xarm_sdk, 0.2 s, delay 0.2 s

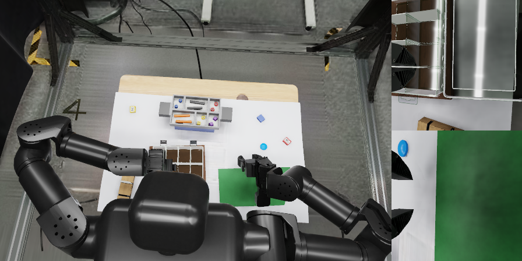R 318 -253 38, 49 13 -86, -17 98 5, 42. L 247 67 102, 18 0 -98, -4 100 -1, 0. Camera 11 -47 1252, 32 0 -95, 5 -100 1
right.set_servo_cartesian([318.0, -253.4, 38.4, 176.8, 30.4, -171.8])
right.set_gripper_position(374)
left.set_servo_cartesian([247.1, 66.7, 101.9, -179.6, 10.3, -177.5])
left.set_gripper_position(3)

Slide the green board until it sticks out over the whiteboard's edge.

right.set_servo_cartesian([314.4, -280.9, 37.0, 178.4, 29.9, -174.5])
left.set_servo_cartesian([247.1, 66.7, 101.8, -179.6, 10.3, -177.5])
left.set_gripper_position(0)
